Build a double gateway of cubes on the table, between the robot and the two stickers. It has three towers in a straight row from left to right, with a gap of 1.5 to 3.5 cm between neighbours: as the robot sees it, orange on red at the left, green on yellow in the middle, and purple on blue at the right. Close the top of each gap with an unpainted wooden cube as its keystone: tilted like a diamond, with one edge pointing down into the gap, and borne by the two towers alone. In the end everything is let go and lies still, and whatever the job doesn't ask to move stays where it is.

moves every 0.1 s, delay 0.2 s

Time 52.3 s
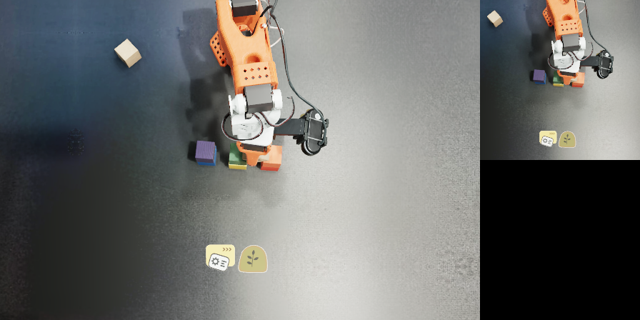C578 R506661287501600491518508598031

R499500500500500500514
R499500500500500500510
R500498502499500500507
R502495504
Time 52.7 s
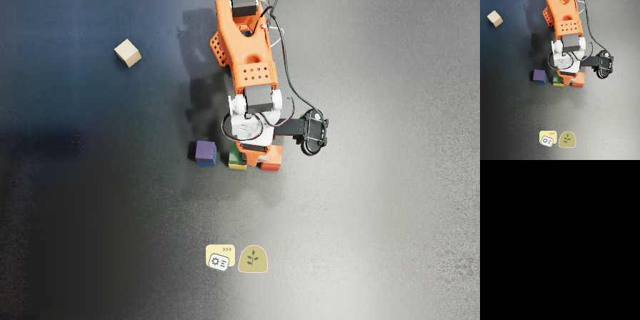C578 R506661287501600492518508598036

R502483503493501499500
R501471500486501498500
R489472499486510498500
R477477500489520498500
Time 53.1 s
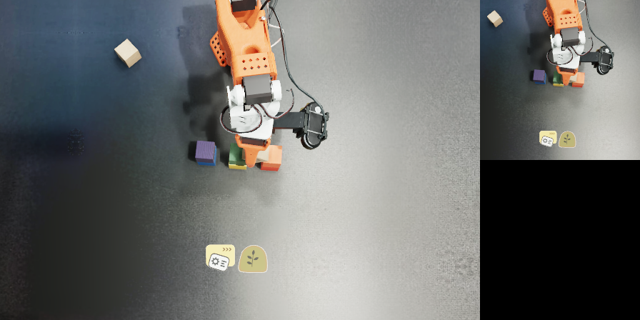C578 R506656288502599486518513597040

R457493506496536497507
R444506511501547497507
R441515522506553495505
R443517529507554494500
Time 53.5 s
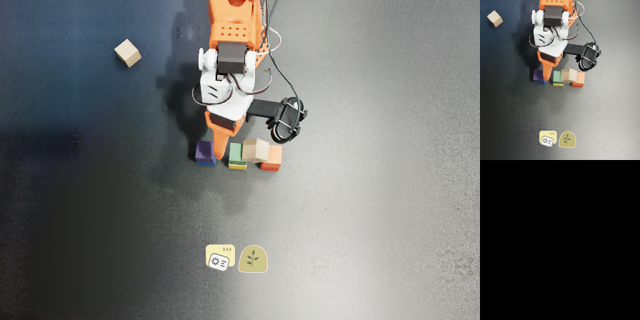C578 R493649289497597475551523583044

R450516538506554493500
R455515544505554493500
R464515550504554493500
R471515553504554493500
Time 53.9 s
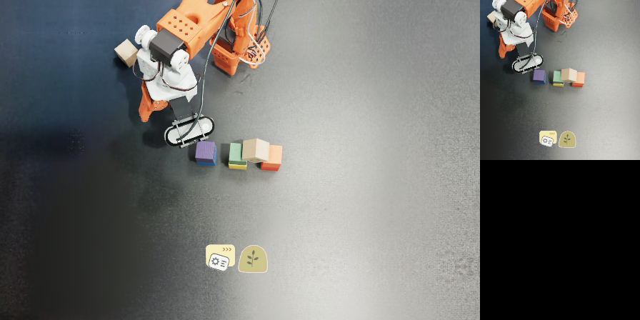C578 R471655302491599488596512525047

R482515553503552493500
R489514553502550493500
R496511539501536495500
R500508525501524496500
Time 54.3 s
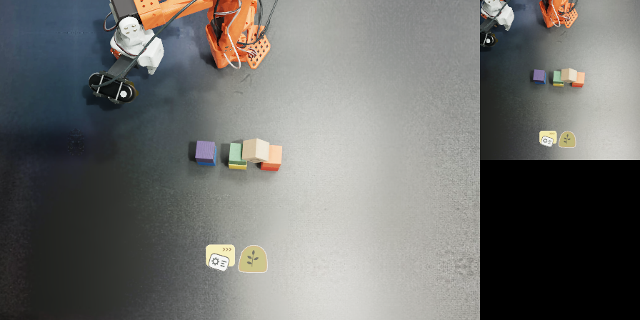C578 R460661324496600498588502452047

R501504511500512498500
R500502503500505499500
hold
hold
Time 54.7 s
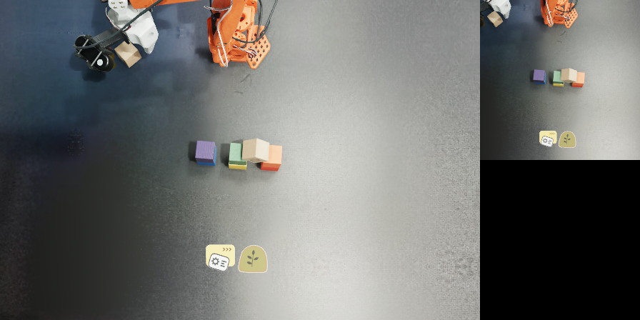C578 R459663333500600500571499430047

hold
hold
R493502500500501501500
R485502499500501503500
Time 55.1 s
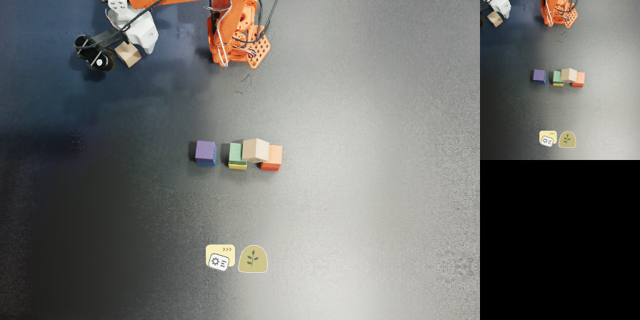C578 R459663333501600500570499429047

R481508499
R479515500
R489522501500501499500
R498525501
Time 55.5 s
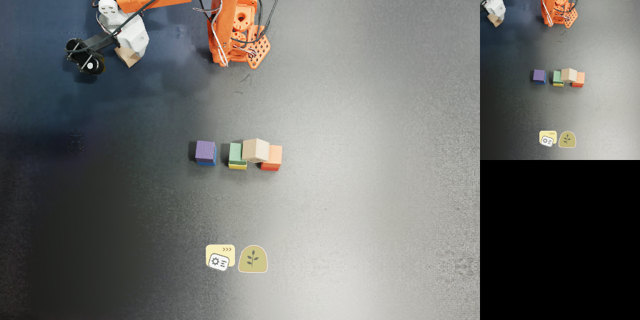C578 R454666333500600499570500428047

R502518501500500499500
R502511501
R498503502500501499488
R497500504500502499488
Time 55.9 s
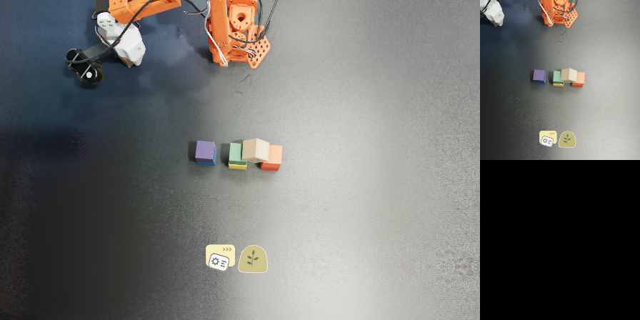C578 R452673333499600499569500428047

R498499504500502499475
R498498502500501500481
R499499501500501500488
R500499501500500500491
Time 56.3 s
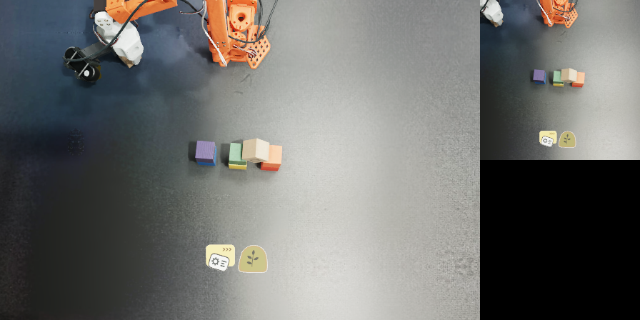C578 R451674334500600500568499426029

R500499501500500500491
R500499501500500500491
hold
hold
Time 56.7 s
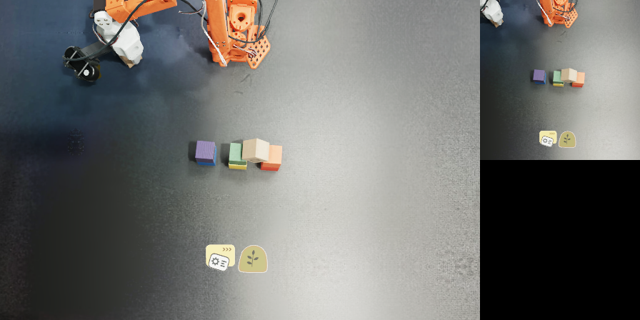C578 R451674334501600500567499426028

R499499499500509500490
R499499498500518500490
R499499498501533500490
R499499498501544500490
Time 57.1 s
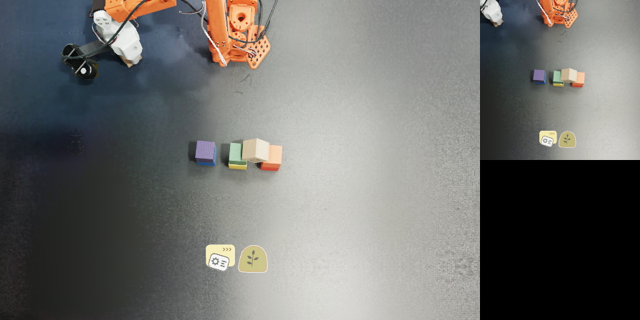C578 R451674334501600500560499420028

R499500498501535500490
R500500498500524499490
R500502498500512500507
R500504498
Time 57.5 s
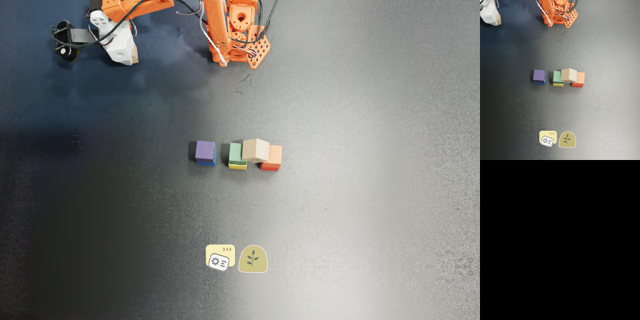C578 R451674334500600500516499401029

R501503497500498500514
R501502496500498500511
R500501496500498505508
R498499498499499511500
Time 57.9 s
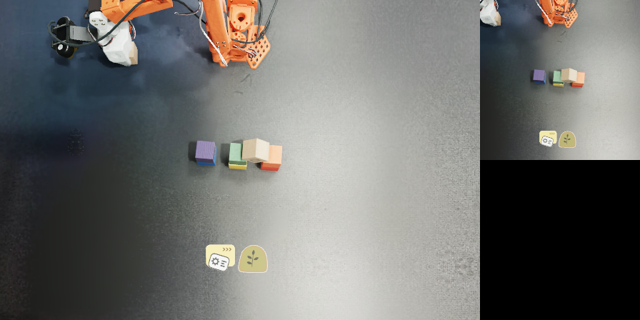C578 R450674334500600499506499400035

R499498498498499519500
R500500498498500525500
R501501498497499528500
R502502498497499528500
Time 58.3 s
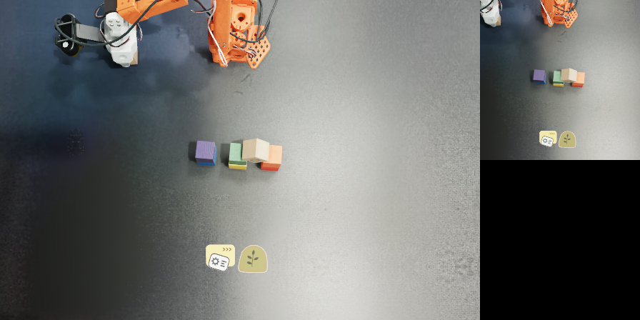C578 R449674333480598498507499400039

R502502498497499527500
R503502498497499526500
R503501498498499520500
R503502499499499512500
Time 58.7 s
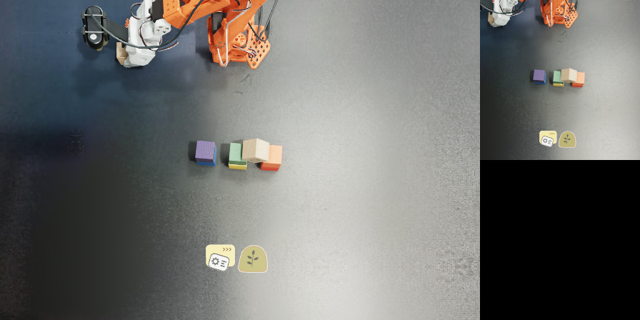C578 R449673333441581495507499400039

R501502501499501506495
R501501503500502502495
R501501503500502500480
R501501502500501500483
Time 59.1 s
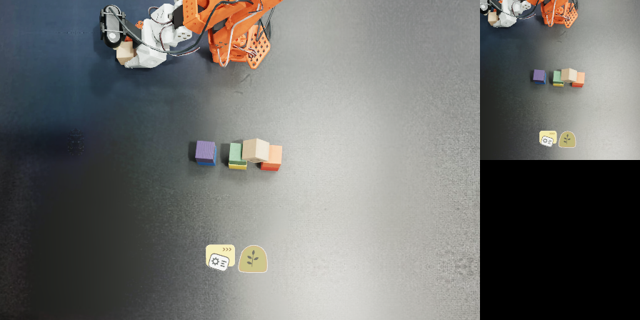C578 R449673333429571494507499400037

R501501501500501500489
R501501501500501500491
R501501501500500500491
R501501501500500500491
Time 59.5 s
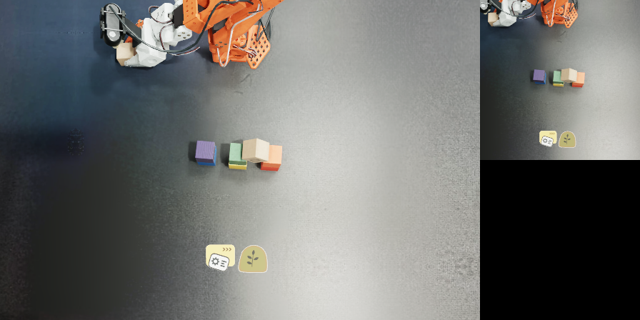C578 R449673334429570495506499400028

hold
hold
R500495498501498500490
R499489497502496499490
R499482488505488499490
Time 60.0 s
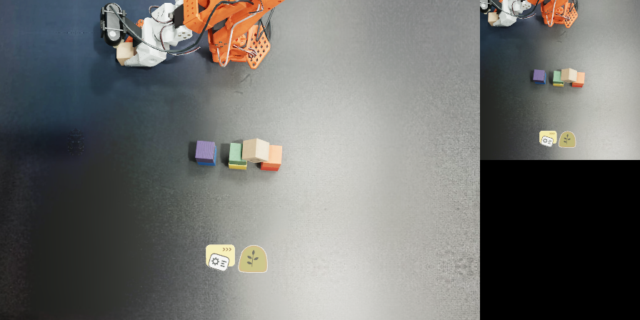C578 R449673334429570495506499400028

R499477480509479499490
R503481468514466497490
R507485461518457496490
R512487458519453497490
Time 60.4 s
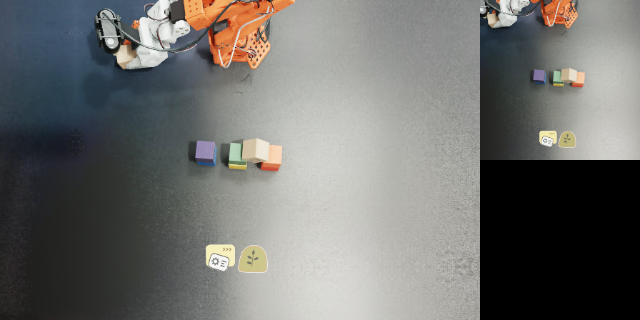C578 R451668329435575488526508404028

R516487458519452498490
R519486460518451500490
R522487462518450501490
R526487464517450502490
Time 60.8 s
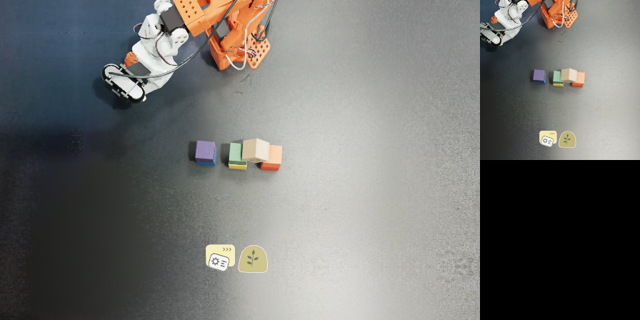C578 R456664313453584473579527446028

R529487466515449503490
R532486470514449504490
R534487473514449504490
R537487476513448504490
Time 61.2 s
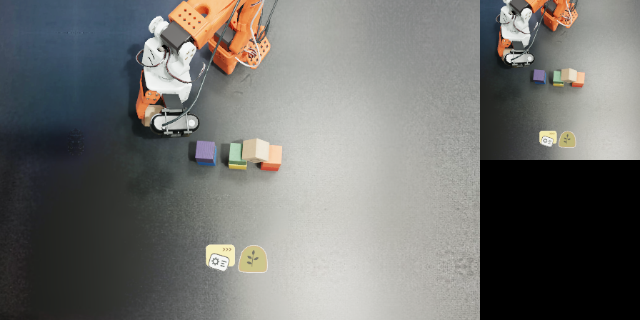C578 R468659299473591468592534519028

R539487479512448504490
R539488483511450504490
R538490487510452504490
R528499491506465503490
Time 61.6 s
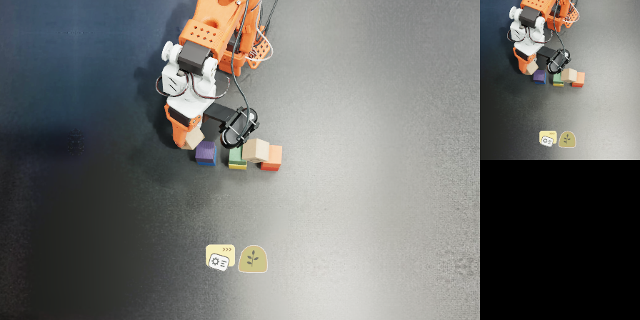C578 R483655290490596473551528581028

R519508494503477502490
R510508497501488501490
R504506498499495501490
R501503498
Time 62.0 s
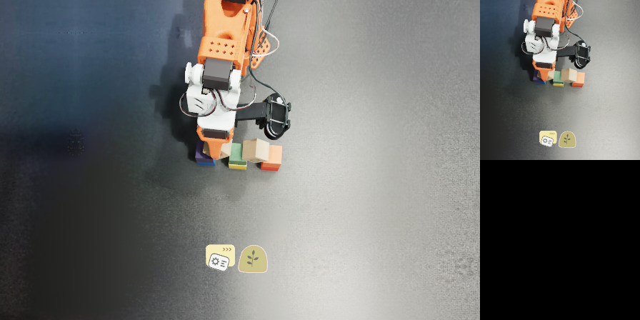C578 R492655287497598479511522597028

hold
R501499499
R501498499
R501498499
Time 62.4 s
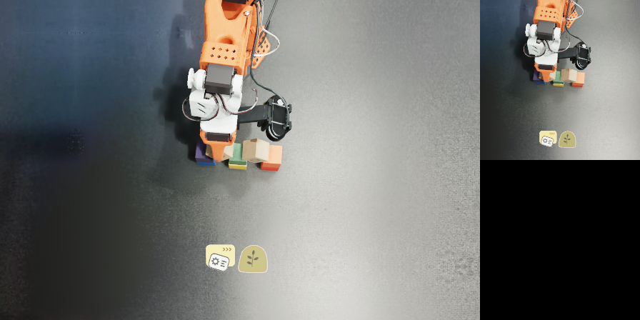C578 R493657287497598479510521597028

R501499499
hold
hold
hold
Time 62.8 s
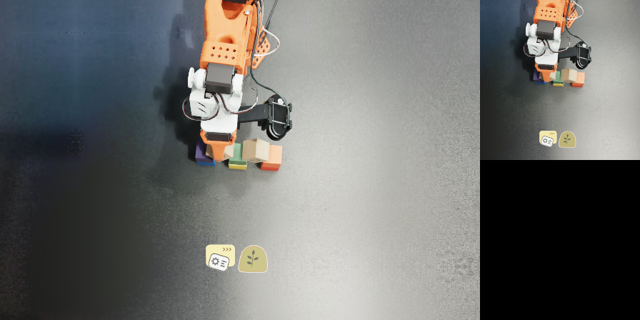C578 R493657287497598479508521597028

R501501501504500499490
R501503502507500499490
R501507502512500498490
R501510502515500498490
R500508501512500498490
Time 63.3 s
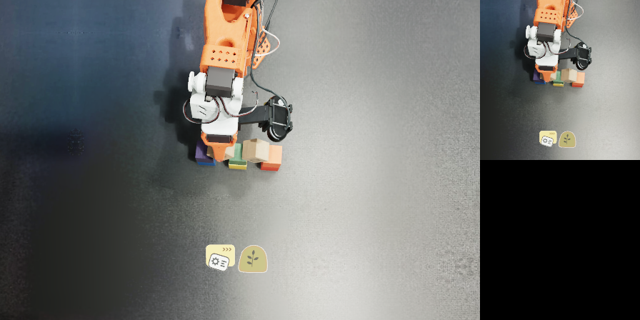C578 R493657287498599484508516598028

R500505501509501499490
R500502501505501499490
hold
hold
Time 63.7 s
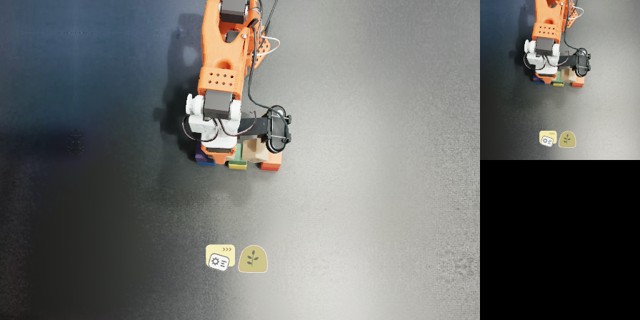C578 R493660287500600498508502600028

hold
R500500501501501500514
R500500501501501500513
R500498503499500500510
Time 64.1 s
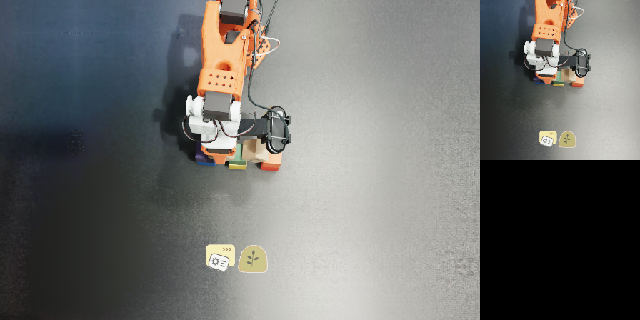C578 R493660287500600499508501600029

R500495505498500500500
R500485504489500501500
R500478504482501502500
R501482512480501503509
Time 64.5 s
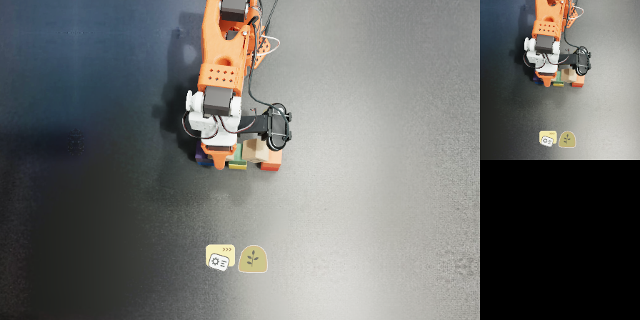C578 R493658288500600495508505600040

R503490520482500503509
R504499529486500502507
R504504533489500501500
R503504524492500501500
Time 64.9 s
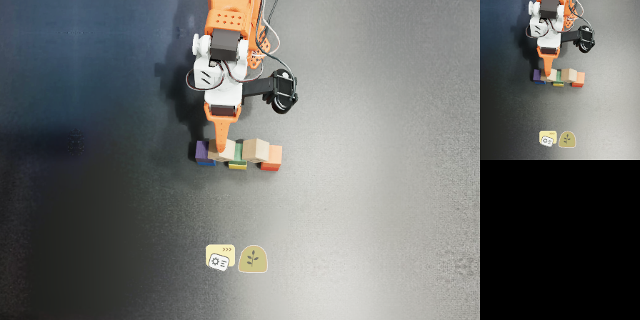C578 R494652295496595470507530595048

R502503515495500501500
R501503508
R500502503
R500502501
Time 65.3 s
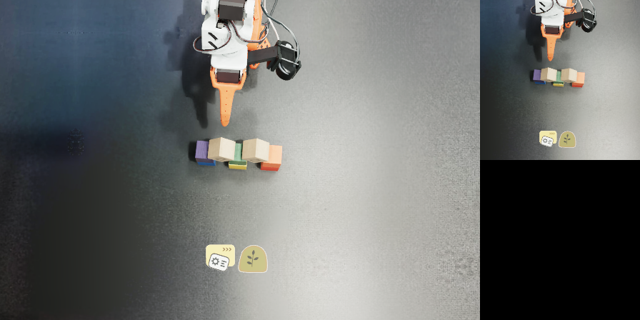C578 R495652303495591458507542591049

hold
hold
hold
hold
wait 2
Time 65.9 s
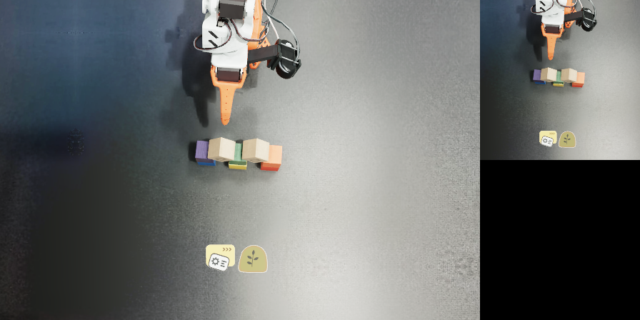C578 R496652303495591459507542591049

hold
hold
hold
hold
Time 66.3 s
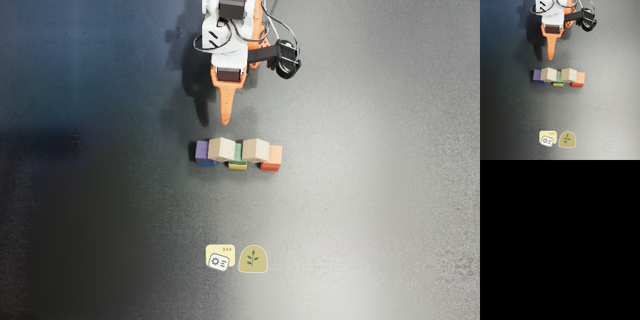C578 R496653303495591459507541591049

hold
hold
hold
hold
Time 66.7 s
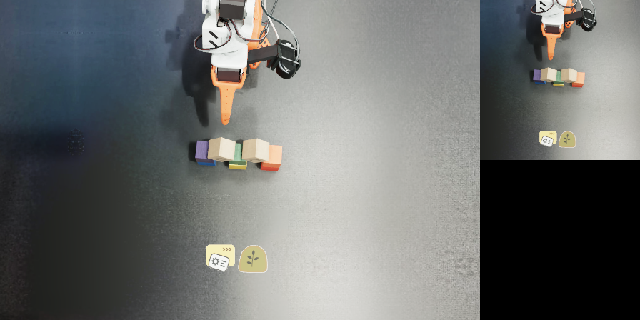C578 R496653303495591459507541591049

hold
hold
hold
hold
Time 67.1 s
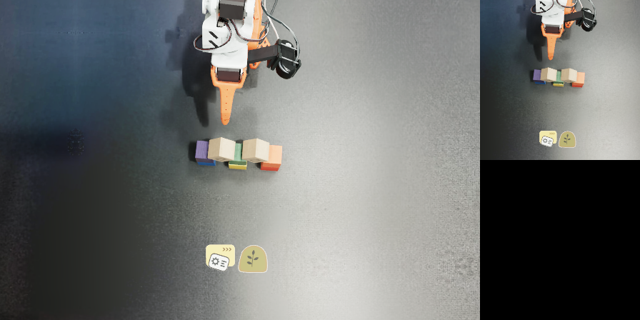C578 R496653303495591459507541591049

done
